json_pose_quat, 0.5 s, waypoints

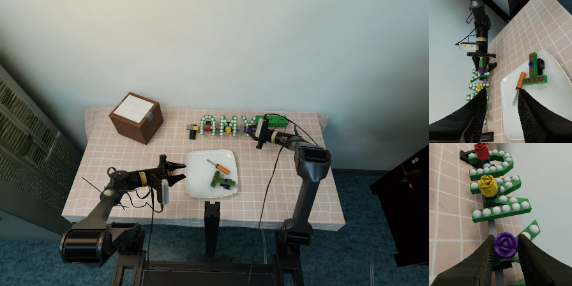R 486 -178 94, 56 73 -39, 71 -19 68, 26. L 205 109 208, 38 -87 -32, -64 0 -77, 34. Camera -190 -1 1019, 54 -1 -84, 1 -100 2
{"right": {"position": [0.486, -0.178, 0.094], "rotation": [0.024, -0.536, -0.637, -0.554], "gripper": 0.026}, "left": {"position": [0.205, 0.109, 0.208], "rotation": [0.059, 0.402, -0.706, 0.579], "gripper": 0.034}}

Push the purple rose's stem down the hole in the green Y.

{"right": {"position": [0.487, -0.179, 0.090], "rotation": [0.015, -0.535, -0.640, -0.551], "gripper": 0.024}, "left": {"rotation": [0.059, 0.400, -0.707, 0.580], "gripper": 0.035}}
